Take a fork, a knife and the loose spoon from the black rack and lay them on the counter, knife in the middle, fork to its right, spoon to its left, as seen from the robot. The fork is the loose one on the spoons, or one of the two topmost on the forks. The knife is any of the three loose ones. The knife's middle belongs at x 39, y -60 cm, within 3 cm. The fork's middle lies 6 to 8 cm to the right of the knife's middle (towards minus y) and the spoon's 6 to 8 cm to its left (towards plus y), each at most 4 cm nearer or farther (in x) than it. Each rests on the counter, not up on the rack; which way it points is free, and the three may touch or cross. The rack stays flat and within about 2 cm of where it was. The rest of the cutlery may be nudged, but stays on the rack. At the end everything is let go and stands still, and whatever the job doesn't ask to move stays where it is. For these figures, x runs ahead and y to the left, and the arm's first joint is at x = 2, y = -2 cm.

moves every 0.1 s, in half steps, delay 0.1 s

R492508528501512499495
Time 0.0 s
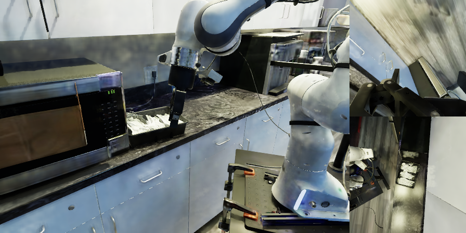C523 R498566393479594475507475403088e621463388

R486518555500524497495
R484520560500526497500
R477526575501530496494
R471528583501534496494
R468526583501536496495
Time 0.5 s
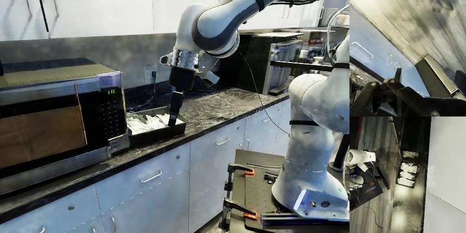C523 R497570402477595477493475403077e618462388

R465526591501538496494
R462528597503540494494
R462526591503536494495
R462528594503538494494
R461530598503540494494
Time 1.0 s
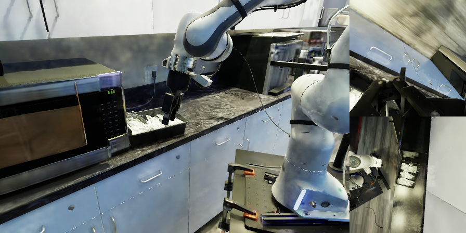C523 R493574417475595483471475408070e609461389

R464528593503538494495
R462530597503538494494
R462530600503540494494
R462528594503536494495
R462530597503538494494
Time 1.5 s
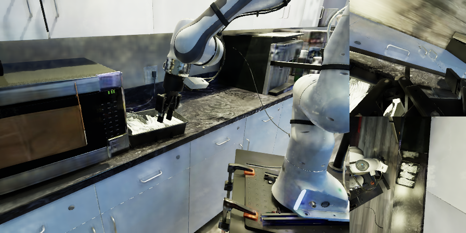C523 R489579433474596489449477417059e598461391

R462530600503540494494
R464530595503538494495
R464530598503538494494
R462532603503540494494
R465530597503536494495
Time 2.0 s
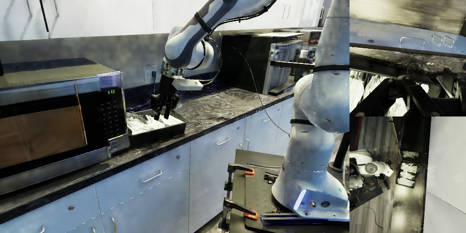C523 R485584448475597495431478431046e587462395

R464532601503538494494
R462532603503540494494
R462530597504538496495
R462532600504538496490
R462532603504540496490
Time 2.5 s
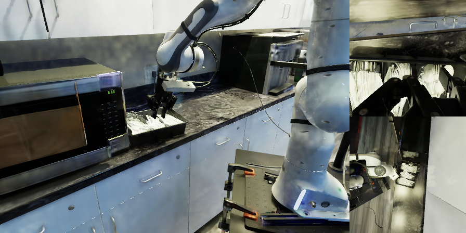C523 R481589463477597501416481448038e575465400

R465530597503538494492
R464530601503534494500
R464530598503528494500
R466528593501524496500
R470522574500518497500
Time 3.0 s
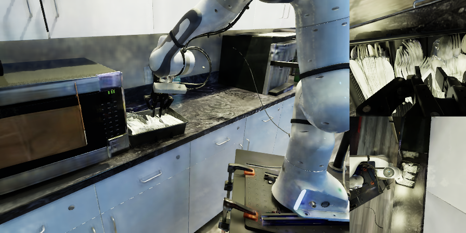C523 R477594479480598507408484465030e565471405

R474518561499512499500
R477514550499508499500
R480510541496506499500
R481508534
R484506529
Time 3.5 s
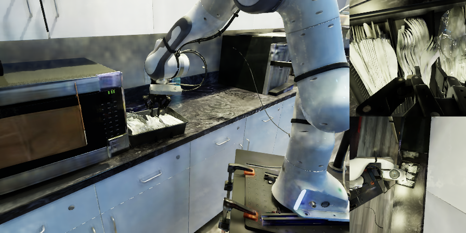C523 R475597488481598509406485470030e559475409

R484506526
R485506524
R485506522
R486506520
R486504514
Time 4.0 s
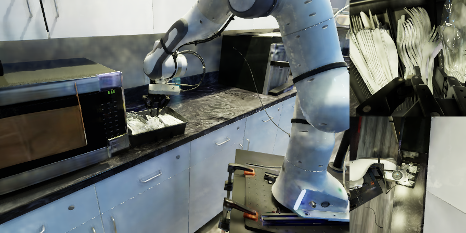C523 R474598492482598509405485471030e556477410

R489502509
R490500504
R490498502
R492498500
R492498500
R492498500
R492498500
R492498500
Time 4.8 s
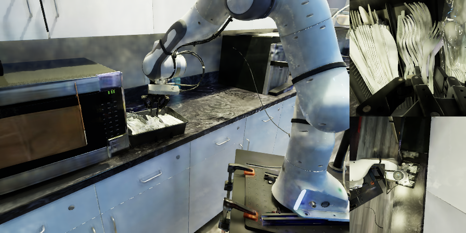C523 R473598493482598509405485471030e556478411

R493498502
R494500503
R497502503
hold
hold
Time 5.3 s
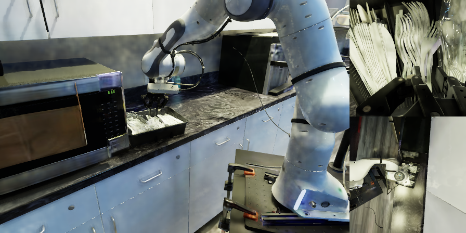C523 R472598493482598507406484471030e555479412

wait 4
R500512500
R501524501
R500532503
R501530504
R497526506
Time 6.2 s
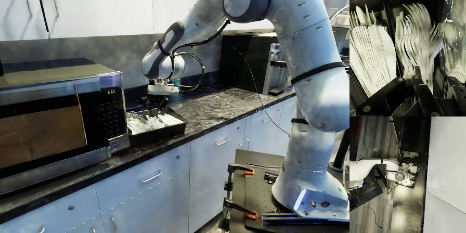C523 R473601492482598505406485471030e554480413

R495522509
R493520510507500501500
R493518510507500501500
R493516510506500503500
R493514510506500503500
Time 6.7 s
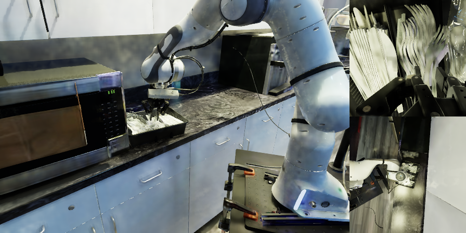C523 R473605492483598505405485471030e552481413

R493512510507500504500
R495508511507500504500
R496506510506500503500
R496504510506500503500
R496502510506500503500
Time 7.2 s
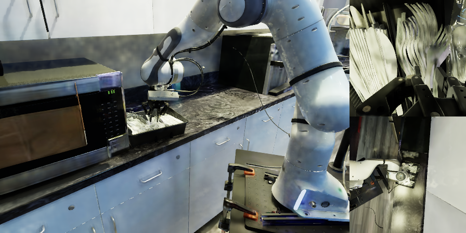C523 R473607492483598505406485470030e552482414

R495500509506500503500
R495500509506500503500
R495500509506500503500
R495500509506500503500
R496502507506500503500
R497502506
R500502503
hold
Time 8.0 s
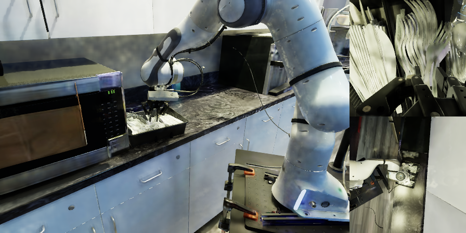C523 R472607493482598507406485470030e551482414

R501500501501500501471
R503502500501500501471
R501502499501500501473
R503502497500502500483
R503502497500502500493
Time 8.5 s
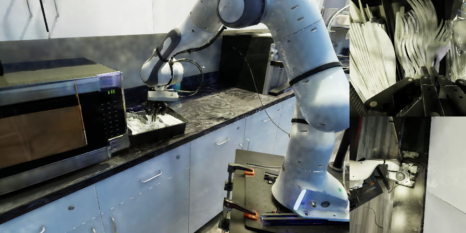C523 R472606494482598508406485470007e551482414

R503502497500502500493
R503502497500502500493
R503502497
R503502497
R503502497
R503502497
R503502497
R504502496
R504502496
R504502496
R504502496
R504502496
R504502496
R504502496
R504502496
R504502496
R504502496
R504502496
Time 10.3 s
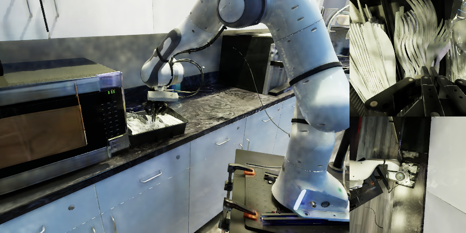C523 R472606494481598508406484471007e552482414

R504502496
R503502497
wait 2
R510478507500498497493
R517454514500496497494
R539426535500490494494
R556398554498484493493
R571408565498480493493
R576426573500480494493
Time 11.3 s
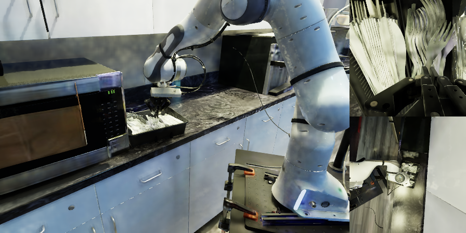C523 R478600498483598507406486468007e555480414

R576452576500482494494
R558472561500484494494
R556480560500484494494
R556478563500484494493
R562478571500484494494
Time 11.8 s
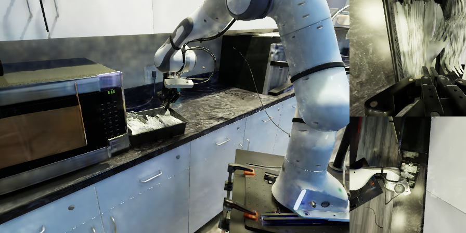C523 R491597508485599507408488461007e560478417

R551476565500486494494
R552476570500486494494
R554478574500484494494
R560482579498482493494
R550484573500484494494
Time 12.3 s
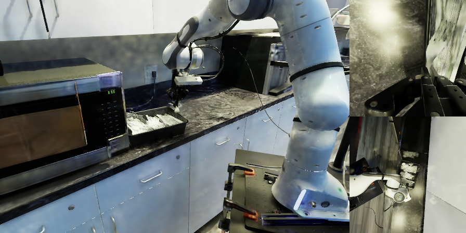C523 R503596517486599505411490456007e563478421

R551486577500486494494
R552486578500484494494
R558486584498484493494
R547486575500486494494
R551486580500486494494
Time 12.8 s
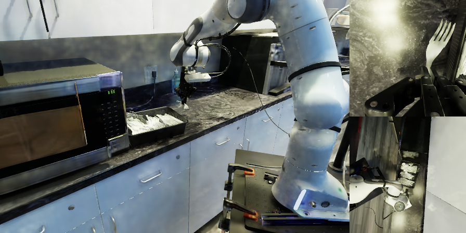C523 R514596527488599505413492451007e565480425

R553486581500484494493
R561486586500484494494
R550486575500486494494
R552486578500486494494
R554486580500484494494
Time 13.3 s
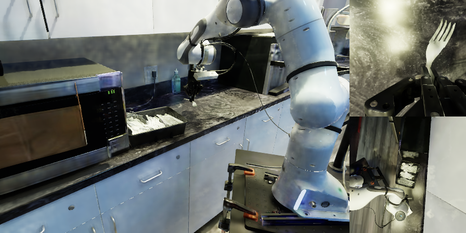C523 R525596537490599504416494446007e566483431

R561486586498482493494
R552486575500486494494
R557486580500486494494
R558486581500484494494
R564486586498484493494
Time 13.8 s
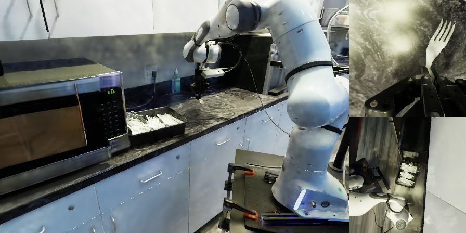C523 R536596547492600504419496441007e568487437

R554486577500486494494
R557490580500486494494
R558494581500484494494
R564496586498482493494
R552496575498484493494
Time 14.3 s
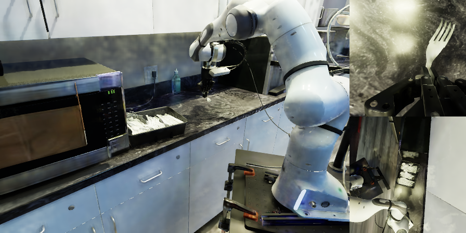C523 R547597557494600503423498436007e570492443

R547518570500486494494
R541538564500488494494
R538554561499488496494
R528544555500490497494
R516544546500492500494
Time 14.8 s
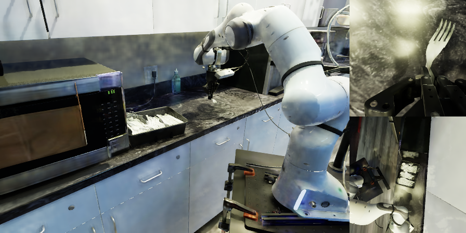C523 R556605564498600502426500433007e572500449

R505538538501492501494
R496532533503494503494
R494526533504494504494
R494520535504496504494
R495512534504496504494
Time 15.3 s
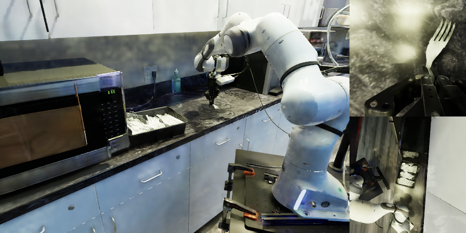C523 R557614565499600501427500432007e571506453

R496508535506496506494
R495506534506496506494
R495506534506496506494
R494504533506496506494
R494502533506496506494
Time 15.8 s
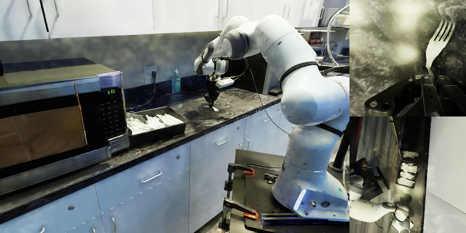C523 R557618565499600501427500432007e571508454

R494500533504496507494
R495498531503496506494
R496498530503496506494
R496498530504496504494
R496498527504496504494
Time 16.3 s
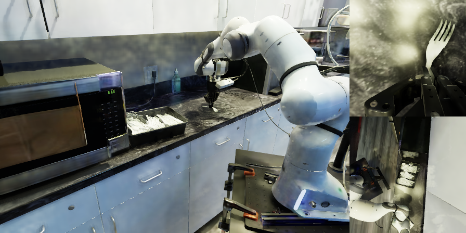C523 R557618566499600501427500432007e571509454

R496498527504496504494
R496498527504496504494
R496498527504496504494
R496498527504496504494
R496498524501496504494
R498498520
R499496513
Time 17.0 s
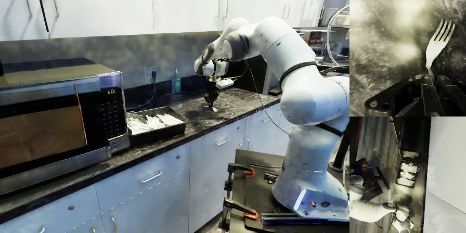C523 R557618569497600503428500431007e572510455

R497496506
R497496500
R496496499
R497496497
R497496497
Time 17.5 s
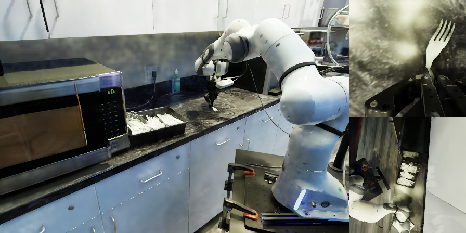C523 R557618570497600503428500431007e572511456

R497496497
R497496497
R499496496
R499496496
R499496496
R499496496499500501514
R499496496499500501514
R499496496499500501513
R499494496
R500492497
